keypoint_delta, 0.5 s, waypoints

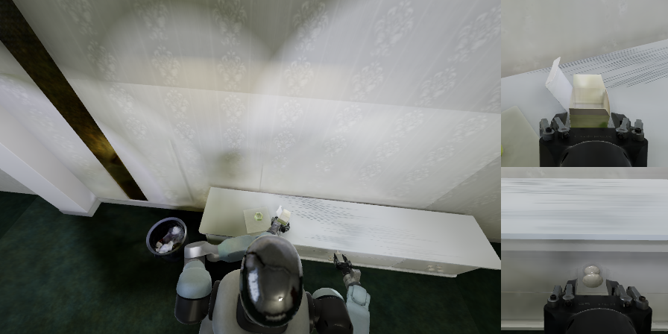R 596 1335 392, 10 56 82, 99 0 -12, 49. L 248 1227 571, 44 58 69, 84 -1 -54, 74. Camera 1556, 2 77 63, 100 -3 0

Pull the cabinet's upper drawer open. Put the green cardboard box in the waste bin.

R501499502513501497486502500 L500500500487501509511501493
